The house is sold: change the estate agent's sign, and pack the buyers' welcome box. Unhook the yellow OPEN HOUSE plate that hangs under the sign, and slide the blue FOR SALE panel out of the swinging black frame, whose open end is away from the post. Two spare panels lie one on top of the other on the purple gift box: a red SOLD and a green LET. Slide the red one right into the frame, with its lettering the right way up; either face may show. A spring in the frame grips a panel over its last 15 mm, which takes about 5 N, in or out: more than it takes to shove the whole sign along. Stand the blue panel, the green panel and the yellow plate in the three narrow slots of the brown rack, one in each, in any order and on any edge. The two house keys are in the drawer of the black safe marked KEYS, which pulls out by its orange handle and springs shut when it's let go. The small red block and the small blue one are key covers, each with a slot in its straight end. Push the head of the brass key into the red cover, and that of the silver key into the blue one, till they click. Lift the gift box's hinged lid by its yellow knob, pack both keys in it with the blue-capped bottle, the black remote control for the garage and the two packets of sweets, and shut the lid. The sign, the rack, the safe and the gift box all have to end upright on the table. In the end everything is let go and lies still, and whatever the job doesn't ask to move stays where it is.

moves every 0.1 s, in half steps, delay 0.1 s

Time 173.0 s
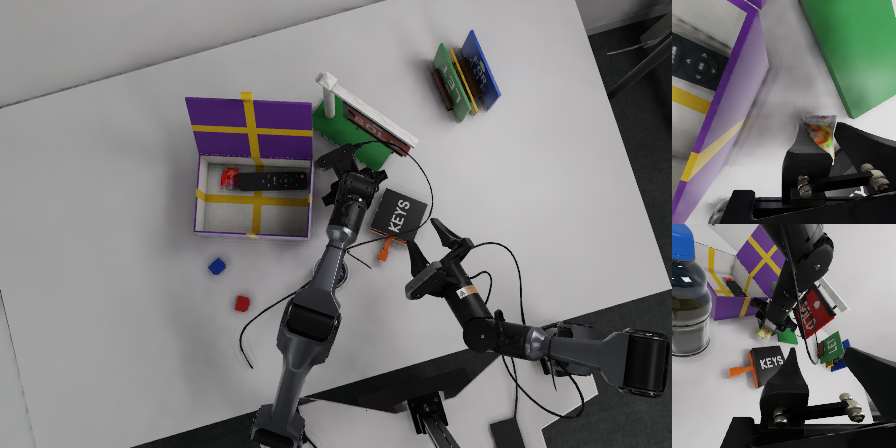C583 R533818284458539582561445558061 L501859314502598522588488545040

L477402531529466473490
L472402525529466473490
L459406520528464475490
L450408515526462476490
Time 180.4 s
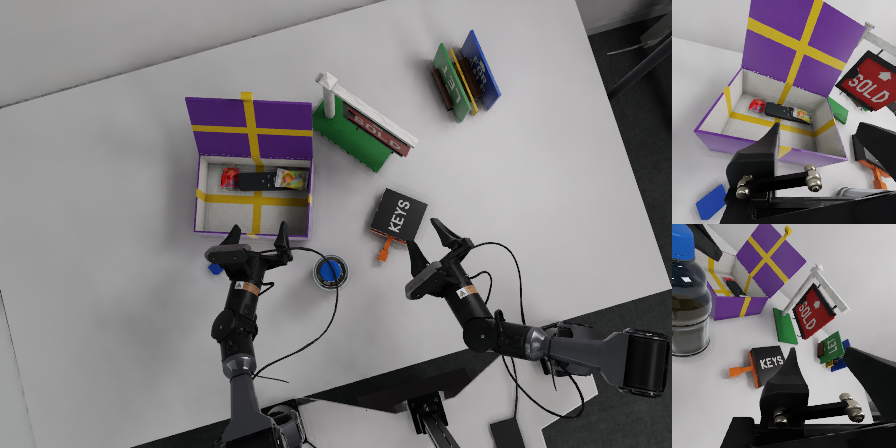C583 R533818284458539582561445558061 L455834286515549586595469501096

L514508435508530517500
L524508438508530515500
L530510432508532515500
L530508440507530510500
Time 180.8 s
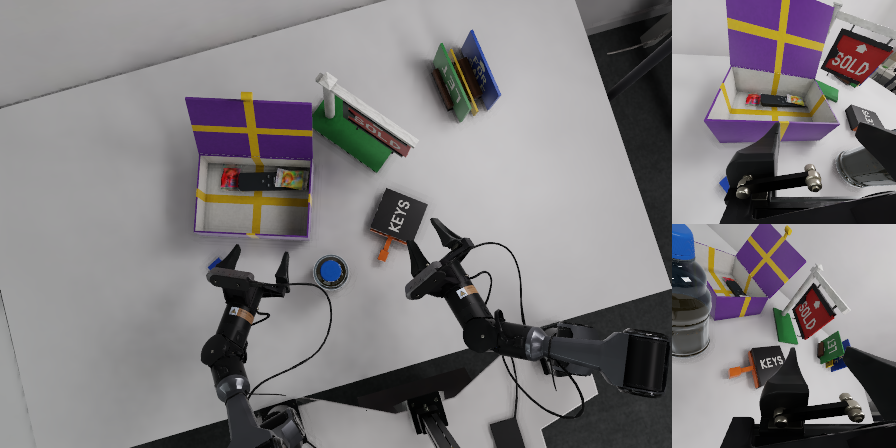C583 R533818284458539582561445558061 L457835273526547584596481481096

L542508441509532511500
L552506440511534512500
L550504450510530509500
L558502458510530507500
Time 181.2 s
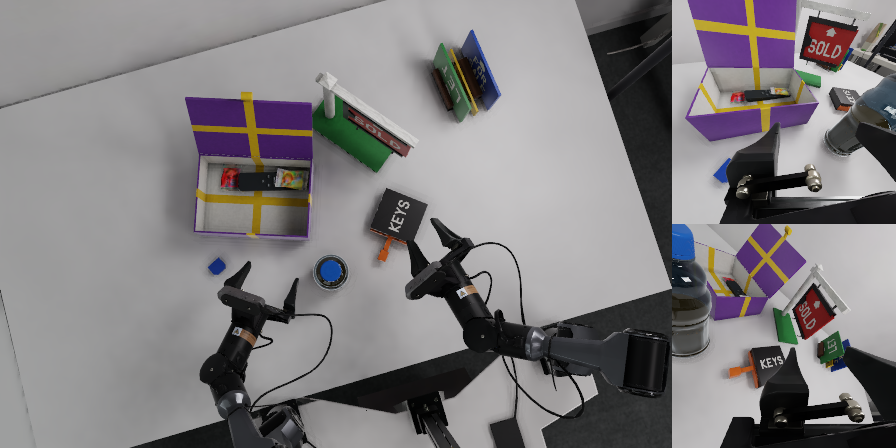C583 R533818284458539582561445558061 L463837264536546581593488466096

L560500465510530507500
L559498467511528505500
L557496475510524503500
L551496483508522502500
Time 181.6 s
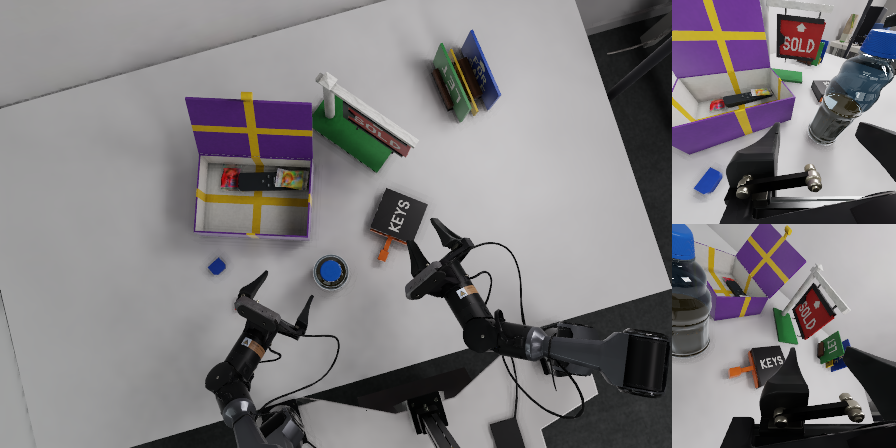C583 R533818284458539582561445558061 L472837258546544577587495451096

L545496488506518500500
L536496491506514500500
L531496492504512499500
L526494495505510497500
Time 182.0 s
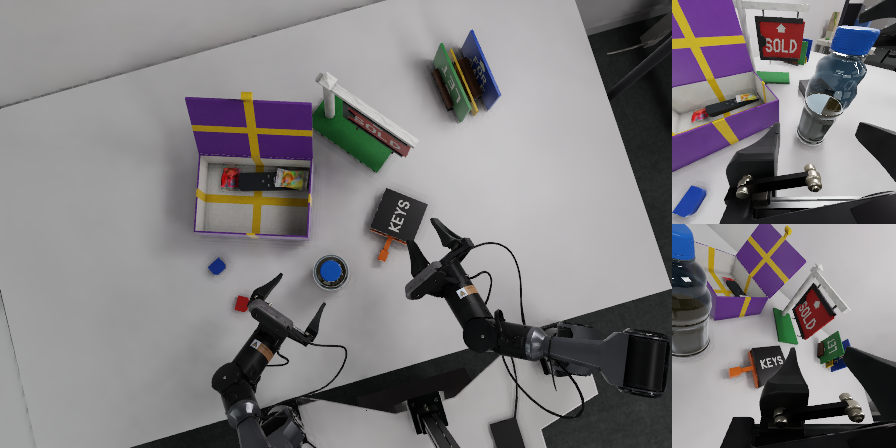C583 R533818284458539582561445558061 L477837256552543574582498443096

L524494494505508497500
L524496494505508497500
L524494496505508497500
L517494499503504497500
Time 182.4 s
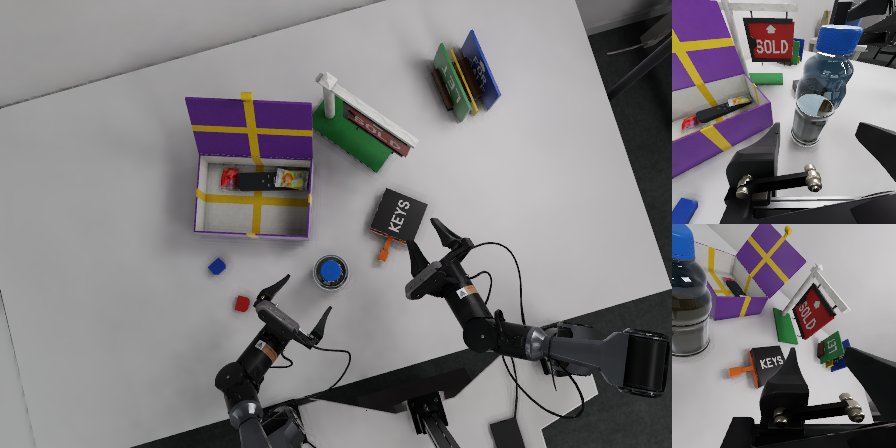C583 R533818284458539582561445558061 L481837255555543572579500439096

L512494501
L508494502
L504496501
hold
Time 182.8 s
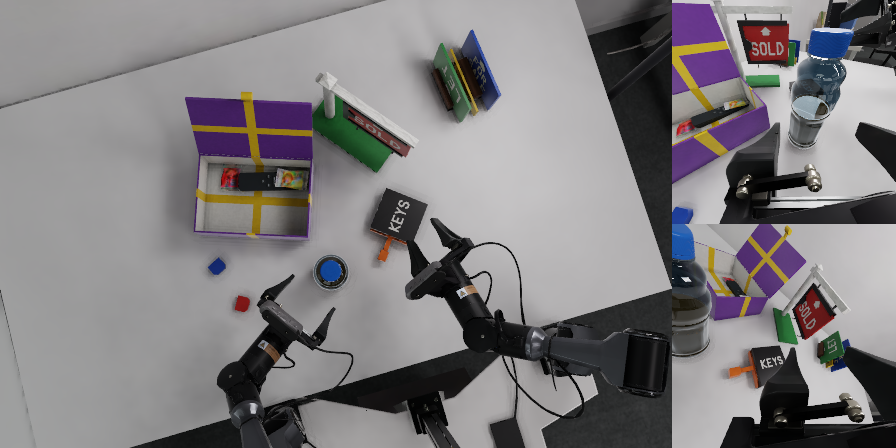C583 R533818284458539582561445558061 L482837255556542571578501438096

hold
hold
hold
hold
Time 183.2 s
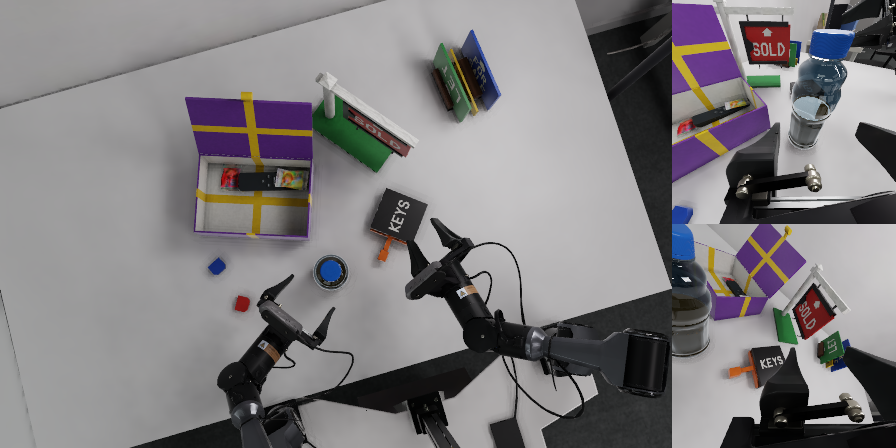C583 R533818284458539582561445558061 L482837255555542572579500439096

hold
hold
hold
hold
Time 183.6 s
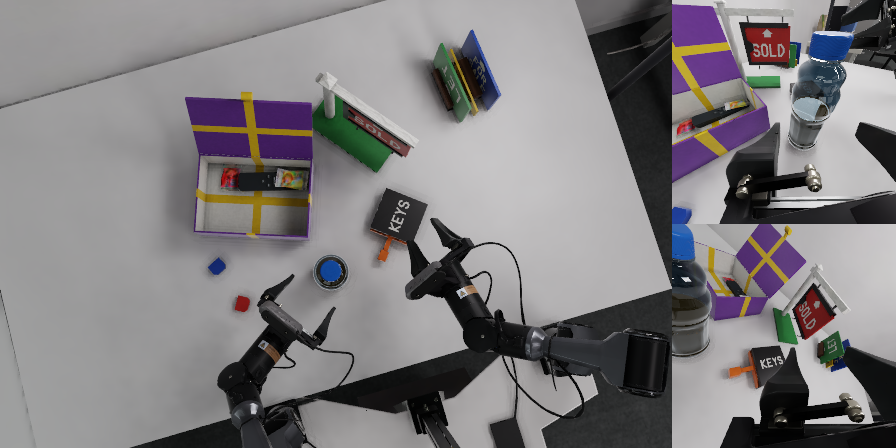C583 R533818284458539582561445558061 L482836255556541572579500439096

hold
L516510517501500498500
L531518532
L523518529
L514522533
L514522531499496502500
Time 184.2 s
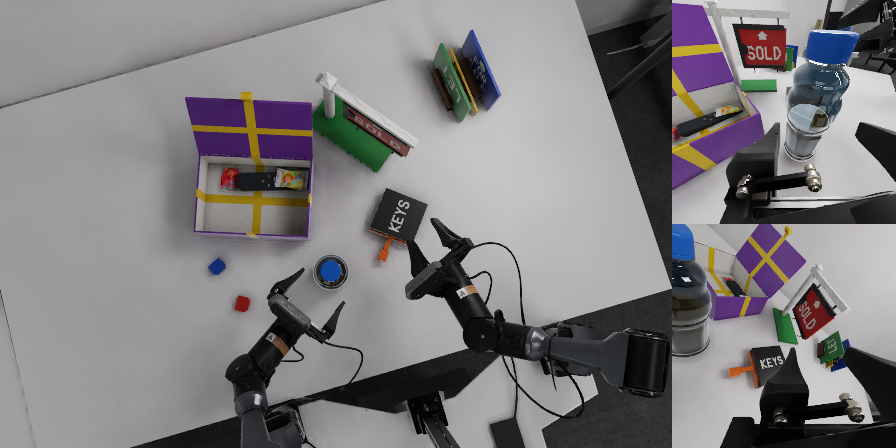C583 R533818284458539582561445558061 L487838259558539571578498438096

L514522531
L507514527
L503510526
L504510524
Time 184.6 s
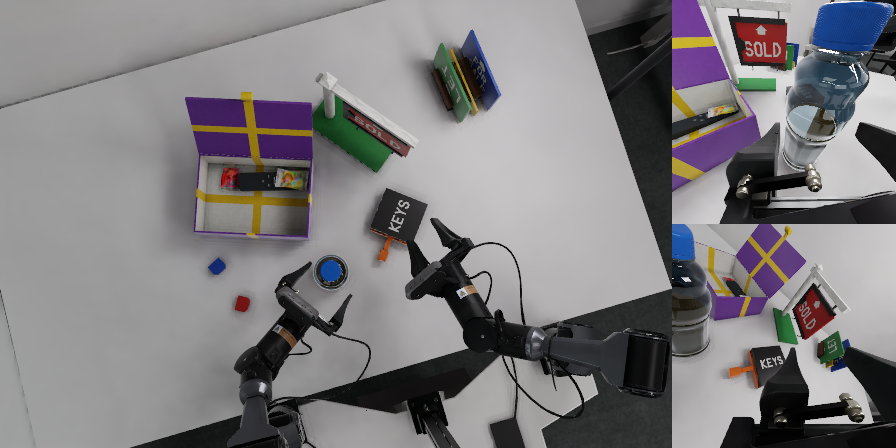C583 R533818284458539582561445558061 L491841262558539572579497438096

L504510524
L502510521
L502510521
L502510521
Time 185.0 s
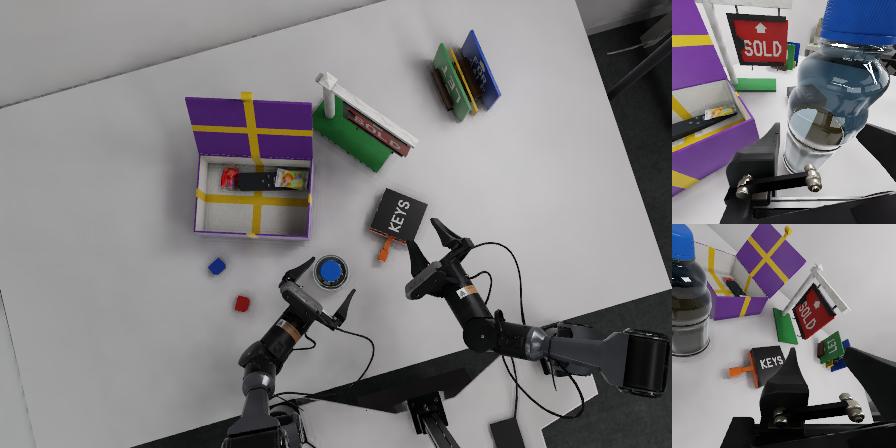C583 R533818284458539582561445558061 L492842264558539572579497438096

L501508519
L498504514499500504486
L497504510499500504486
L496504507499500504493
